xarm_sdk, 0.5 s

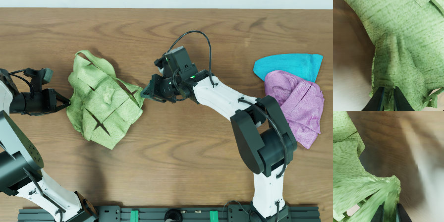R 375 88 67, 8 75 -65, 1 -66 -75, 10. L 341 334 80, 30 -58 -76, -5 -81 59, 9. Camera 20 36 908, 33 -2 -94, -1 -100 2
right.set_servo_cartesian([374.5, 88.3, 66.7, -131.0, -3.4, -2.8])
right.set_gripper_position(92)
left.set_servo_cartesian([341.0, 334.4, 80.2, 142.3, -15.7, 8.0])
left.set_gripper_position(86)

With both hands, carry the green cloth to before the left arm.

right.set_servo_cartesian([368.9, 83.9, 33.7, -133.6, -2.3, -3.8])
right.set_gripper_position(325)
left.set_servo_cartesian([326.7, 333.9, 36.7, 141.6, -10.4, 8.6])
left.set_gripper_position(326)
